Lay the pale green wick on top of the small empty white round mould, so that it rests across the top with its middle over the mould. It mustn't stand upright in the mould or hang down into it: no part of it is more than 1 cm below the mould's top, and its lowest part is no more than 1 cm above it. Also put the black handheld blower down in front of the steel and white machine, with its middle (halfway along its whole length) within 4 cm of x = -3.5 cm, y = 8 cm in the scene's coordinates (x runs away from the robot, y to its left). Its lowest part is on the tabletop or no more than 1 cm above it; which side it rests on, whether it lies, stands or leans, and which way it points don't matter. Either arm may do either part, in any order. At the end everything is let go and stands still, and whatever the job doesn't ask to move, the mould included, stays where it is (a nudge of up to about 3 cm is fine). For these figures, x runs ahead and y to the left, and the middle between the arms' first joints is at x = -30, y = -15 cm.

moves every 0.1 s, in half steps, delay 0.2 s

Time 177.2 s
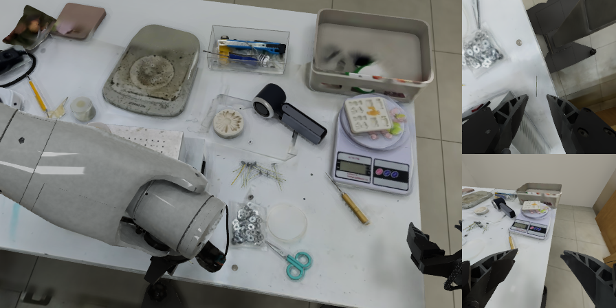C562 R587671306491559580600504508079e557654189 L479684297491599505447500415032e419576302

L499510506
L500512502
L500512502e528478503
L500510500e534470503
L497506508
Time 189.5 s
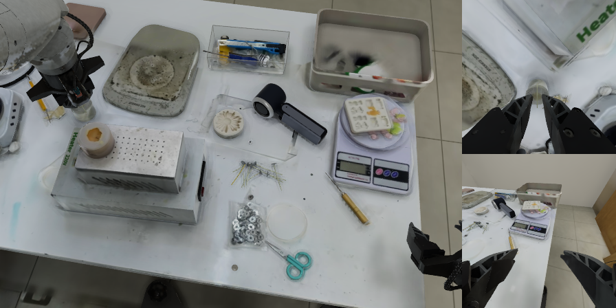C562 R587671306491559580600504508079e557654189 L422684377492599510418500442015e432572305

hold
L500478500
L500456500500498498500
L502438500
L502432496
L505442494
L504454496
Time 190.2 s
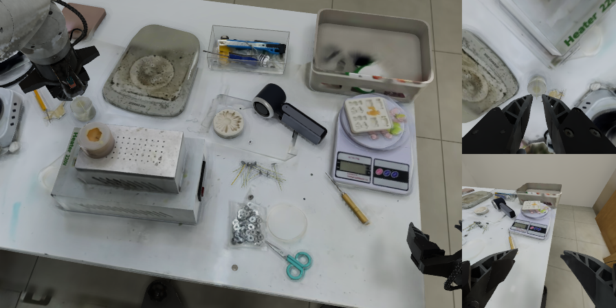C562 R587671306491559580600504508079e557654189 L422674376493599510419500441015e432567303

L504478496
L502492500
hold
hold
R495500508500498502500e502502504
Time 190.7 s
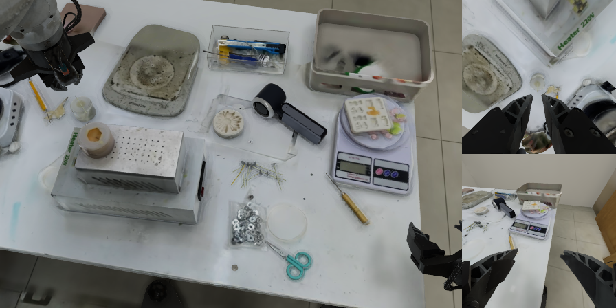C562 R587671306491559580600504508079e558655189 L422668376493599511419501441015e431562301

R480504526503494506500e506508519
R457506552507486511500e511516537
R433506576509478515500e519522558
R411500596508472517500e525524579
R389496610510466517500e529522595
R371490617511460515500e534516608
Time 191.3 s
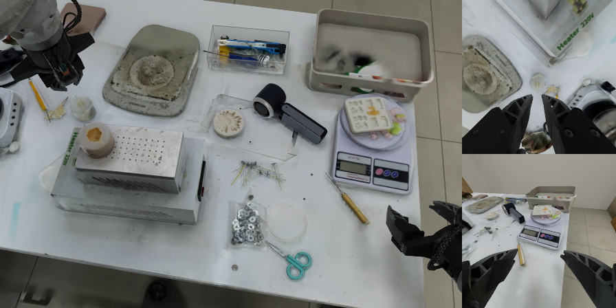C562 R577672317477555581597511520079e560657198 L422668376493599510419501441015e431562301

R361488616507456513500e537508620
R357484609503454506500e540496630
R364486598502454498500e540484632
R378492585501454492500e540470630
R399500573497458486500e541456626
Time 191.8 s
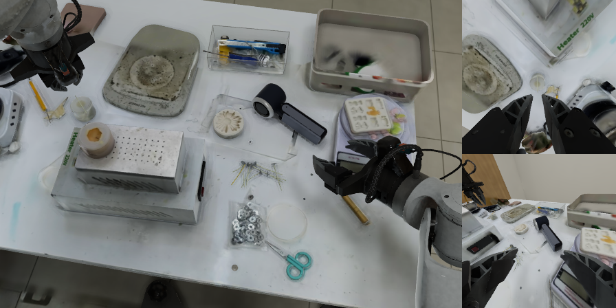C562 R544671344445547569582520553079e569659225 L422668376493599510419501441015e431562301

R430508564496464480500e539444618
R461514557494470473500e536436608
R493518552493476469500e533430595
R519514550495482469500e530428583
R542512546495490471500e528430567
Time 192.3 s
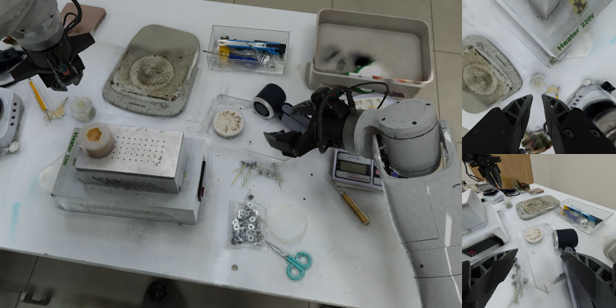C562 R524674359434559546563512576079e578648253 L422668376493599510419500441015e431562301

R554508541494496473500e523436552
R555502535496498476500e518446540
R548496527500500482500e514458527
R531496517501500490500e509474515
R515498507e503488506
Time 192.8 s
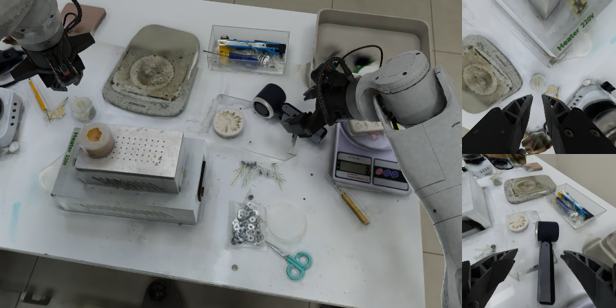C562 R535677369447575538559501580079e583633267 L422668376493599510419500441015e431562301

R504500502
hold
hold
hold
R498510502500502500475
R493520505498502500475
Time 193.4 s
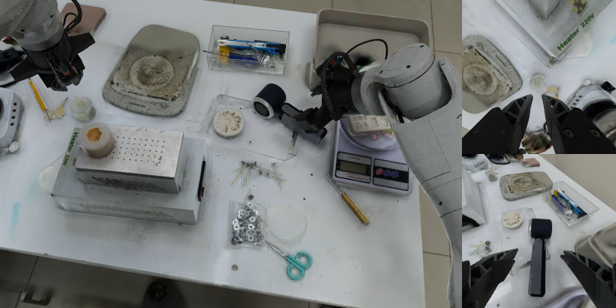C562 R537677370448576539559500580079e584630269 L422668376493599510419500441015e431562301

R487526505498502500485
R489526507
R489526507500502500500
R489530505
R490530503
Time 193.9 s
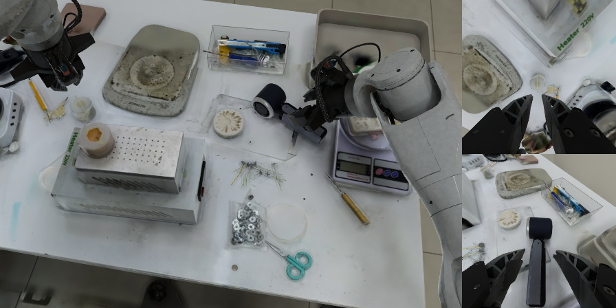C562 R535681372449576539561500579055e581631270 L422668376493599510419500441015e431562301

R492530503
R492530503
R490530503
R494522501
R496516500
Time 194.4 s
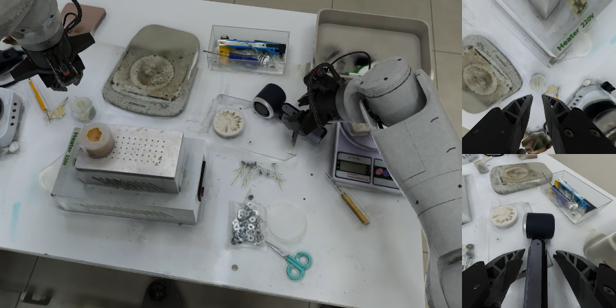C562 R533688373449576540561500579055e578633271 L422668376493599510419500441015e431562301

R500508500500502500460
R498504498500502500460
R498502498498500500460
R500500500498500500473
R500500500500500500472
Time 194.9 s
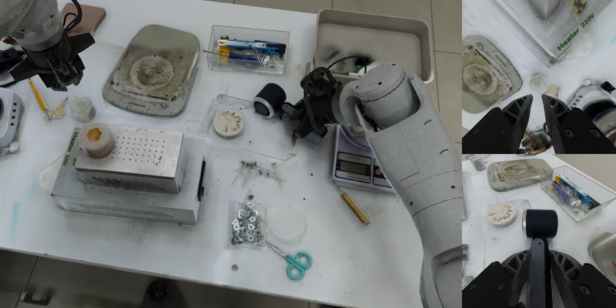C562 R533690374450577540562500579028e577633271 L422668376493599510419500441015e431562301

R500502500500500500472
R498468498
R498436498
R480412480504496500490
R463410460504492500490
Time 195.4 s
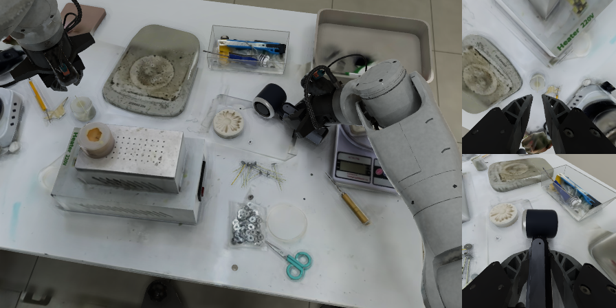C562 R533688373450578538562501578028e578633271 L422668376493599510419500441015e431562301

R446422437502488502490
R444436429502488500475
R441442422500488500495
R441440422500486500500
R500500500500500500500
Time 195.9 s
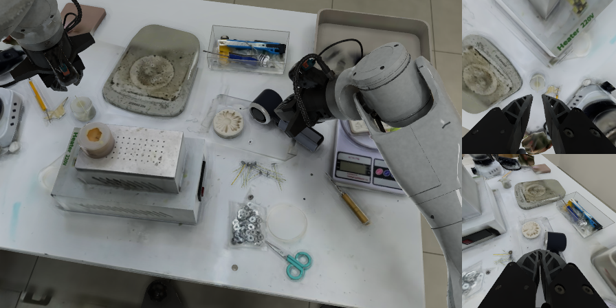C562 R522668360447577536556500583000e585632266 L422668376493599510419500441015e431562301

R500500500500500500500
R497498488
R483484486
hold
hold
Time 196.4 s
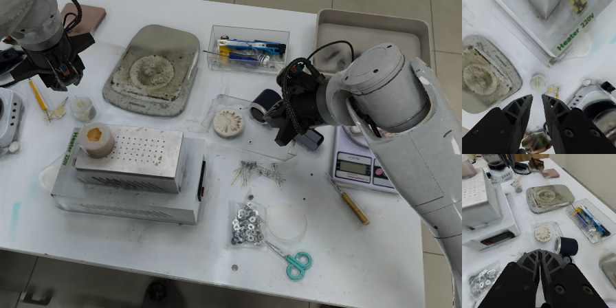C562 R518663354446577534553500585000e586632265 L422668376493599510419500441015e431562301

R510508505500502500540
R517516512500504500540
R523520514500504500540
R517516510500502500540
R517514512500504500535
R519516514500504500521
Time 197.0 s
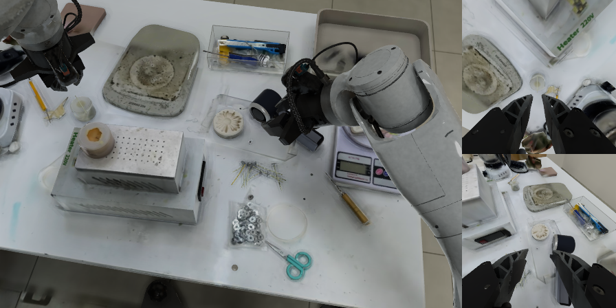C562 R520666356446577535555500584050e586633265 L422668376493599510419500441015e431562301

R521518516500504500507
R515516511
R515514511500504500500
R515516511
R517516512500504500500
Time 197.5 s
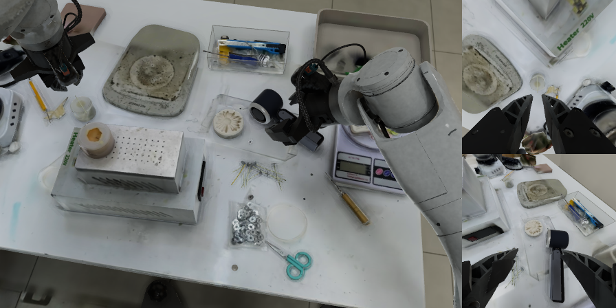C562 R525669360447577536557500582078e586633265 L422668376493599510419500441015e431562301

R515516511
R513514511
R511512509500502500500
R509510509
R509508509500502500500e506492503
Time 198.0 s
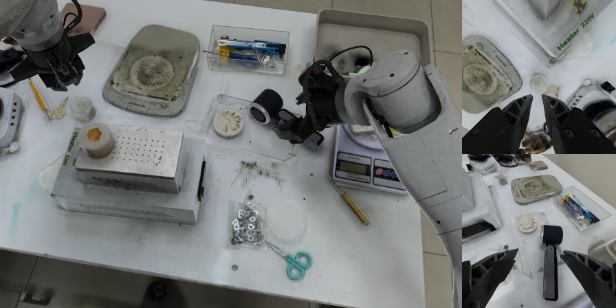C562 R529673362448577537559500581078e586633265 L422668376493599510419500441015e431562301

R509508509e506492503
R511506507500502500500
R509506507
R504504504
R504504502
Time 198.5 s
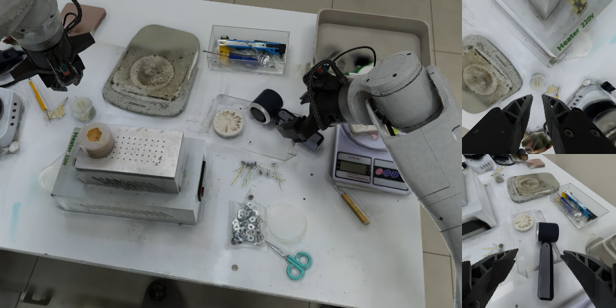C562 R531675364449577538560500580078e586632265 L422668376493599510419500441015e431562301

R502502504502502500500
R506504505
R504506504
R506508505
R506506505
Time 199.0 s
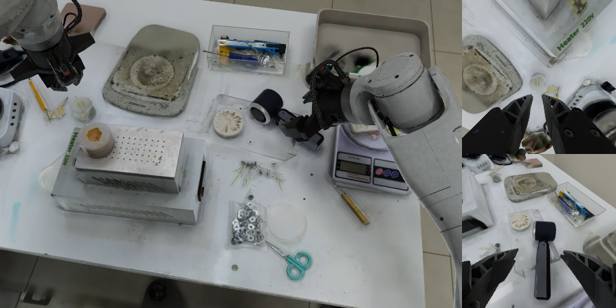C562 R532676365449577539561500579078e586632265 L422668376493599510419500441015e431562301

R506504505500502500500
R503504506
R505506507
R506506505
hold
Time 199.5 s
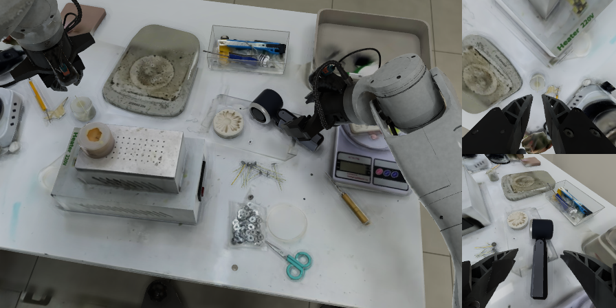C562 R534678366449577540562500579078e586632265 L422668376493599510419500441015e431562301

hold
hold
hold
R494508503500502500473
R491518507500502500473
R492516503500502500484
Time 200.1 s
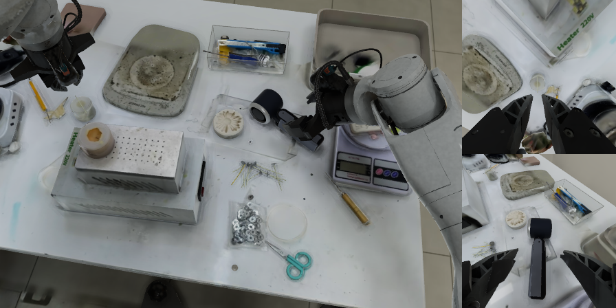C562 R534678367450577540562500578073e585632266 L422668376493599510419500441015e431562301

R496516502
R494518503
R494518503
R494518501
R494516501
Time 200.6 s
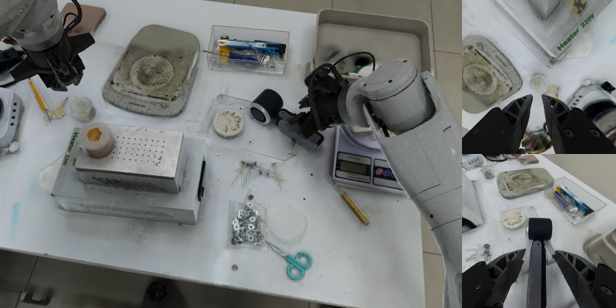C562 R533682368450576541563500578052e583634266 L422668376493599510419500441015e431562301

R494518501
R496514502
R498514500
R498512502
R496514502
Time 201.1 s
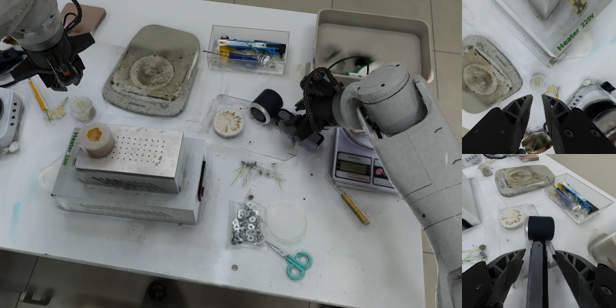C562 R531685369450576541563500578052e582634267 L422668376493599510419500441015e431562301

R496512502
R498512500
R500508500
R498510500
R498510500
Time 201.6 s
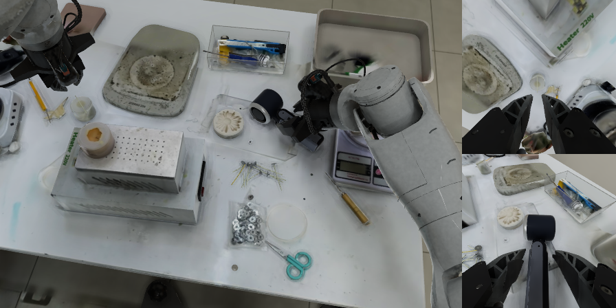C562 R531687370450576541563500578052e580635267 L422668376493599510419500441015e431562301

R496512500
R498512502
R496512502
R498510500
R498508500
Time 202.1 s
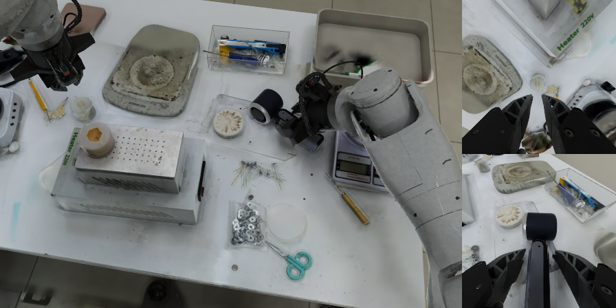C562 R530689370450576541563500578052e580635268 L422668376493599510419500441015e431562301

R500510500
R500508498498502500460
R500506498498502500460
R500502498500500500461
R500502500500500502472
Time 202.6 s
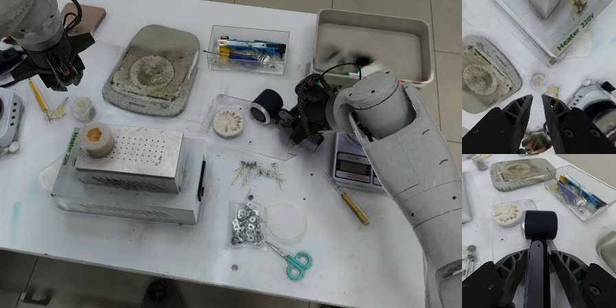C562 R530691370450577541563500577034e579635268 L422668376493599510419500441015e431562301

R500502500500500500472
R500502498500500500472
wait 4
R500468498
R500436498
R480410482502494502490
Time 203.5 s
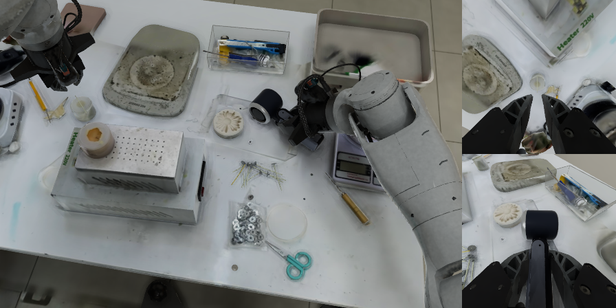C562 R530690370450577540563500578028e579635268 L422668376493599510419500441015e431562301

R461406462504490502490
R447418443504484500490
R442430430502482500490
R441436426502482500490
R440436428502484500490
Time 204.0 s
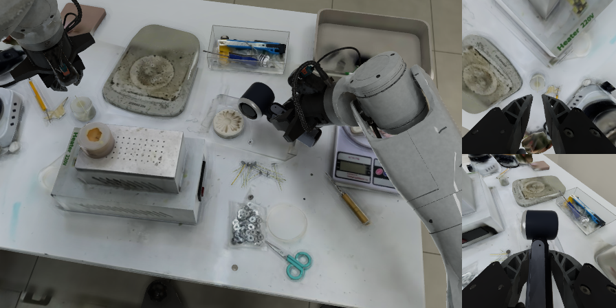C562 R523672360447577536557501582028e585633266 L422668376493599510419500441015e431562301

R438436428502484500490
R439436426502482502490
R440434428502482502490
R454438435505484494490
R465446449505486494490
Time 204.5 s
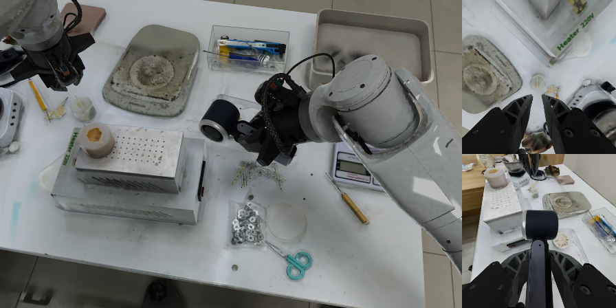C562 R506657341441576527545503589028e590628264 L422668376493599510419500441015e431562301

R470456459504488496490
R486476483502494498490
R494488495
R502496502
R500496502
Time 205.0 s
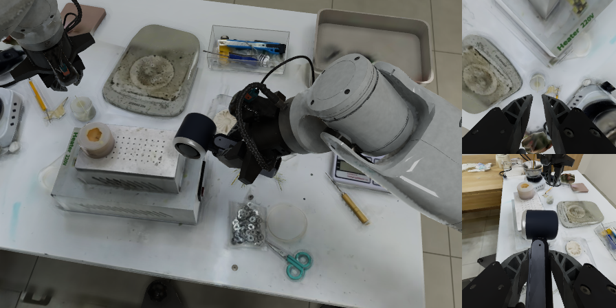C562 R499648330440577523537501593028e597613268 L422668376493599510419500441015e431562301

R500494502
R500494502
R500494502
R500494502
R498494504
R498494504
R498496502
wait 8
R480498494504496502490e497496506
R436494474508486505490e486480523
R389496446510474505490e474458542
R370502424510472505490e463438553
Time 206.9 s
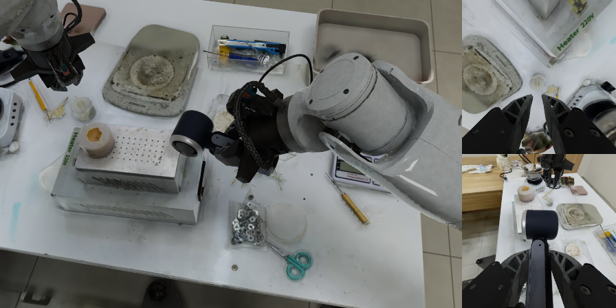C562 R496647330438575523535500594028e596611269 L422668376493599510419500441015e431562301

R387516419506478503490e461428549
R424528429502486498490e466434537
R464528456502494496490e478452522
R490516483e491478509
R500506498
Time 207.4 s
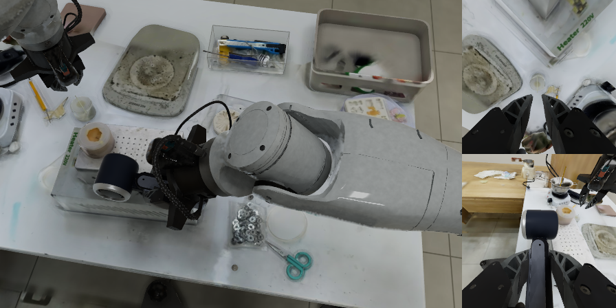C562 R470649313432571516519496598028e589598279 L422668376493599510419500441015e431562301

hold
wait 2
R490510495498500500490e491498505
R461530482494500501490e470496521
R431560467491500505490e440494537
R417590458490504503490e416492544
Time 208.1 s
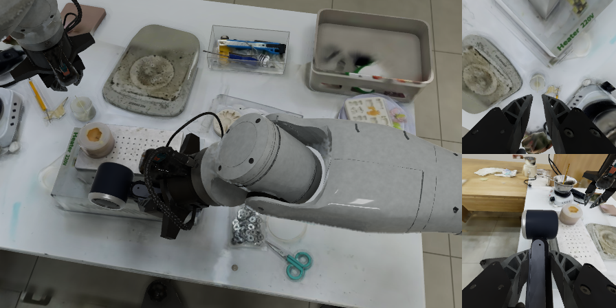C562 R467652311432572516519497598028e585596281 L422668376493599510419500441015e431562301

R427614459488512495490e397490545
R449624467493516489490e390488540
R474622480499518486490e397488529
R497602494503518484490e414490518
R506564501503512488490e445492509
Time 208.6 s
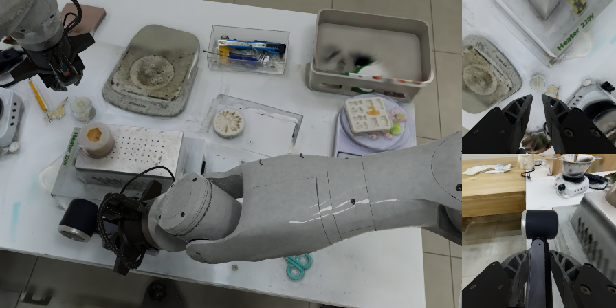C562 R450678303435574519532504595028e564593291 L422668376493599510419500441015e431562301

R504526502503504494490e478496504
R502506504
hold
hold
hold
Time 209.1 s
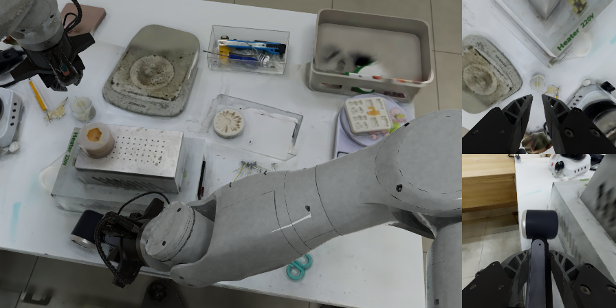C562 R451686304440577524537500593028e554592293 L422668376493599510419500441015e431562301

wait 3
R500504500
R500508500
R500510498
R498508498
R498508498
R498508498
R498510498
R498508498
